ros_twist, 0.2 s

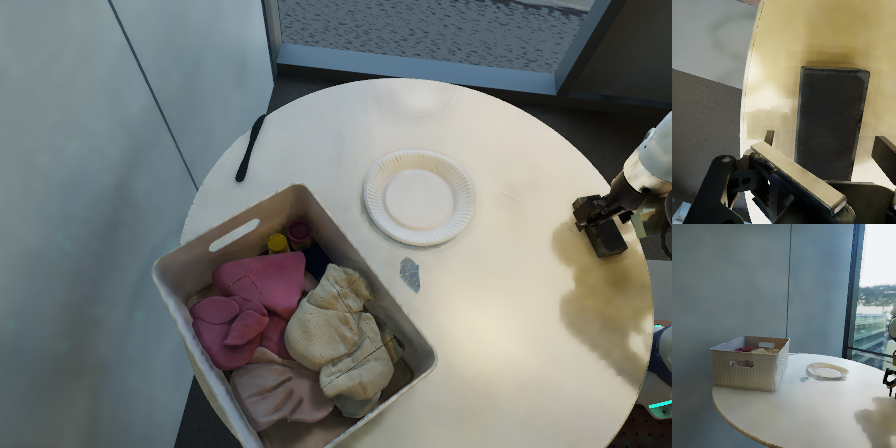R 142 -233 18, 0 0 -100, 96 28 0, 88. Camera 629 255 865, 4 -46 -88, -100 -8 0

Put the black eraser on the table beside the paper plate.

twist: {linear: {x: -0.002, y: -0.007, z: -0.001}, angular: {x: -0.01, y: 0.00, z: -0.02}}
gripper: {position: 0.047}
